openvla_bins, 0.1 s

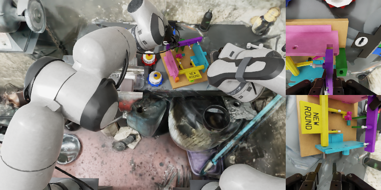R 342 -149 931, -13 -16 98, -21 -96 -18, 24. L 163 -253 983, 54 18 82, -27 -89 37, 13. Camera 922, 1 -39 -92

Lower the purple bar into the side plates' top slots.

128 128 128 128 128 128 70 128 128 129 128 128 128 0
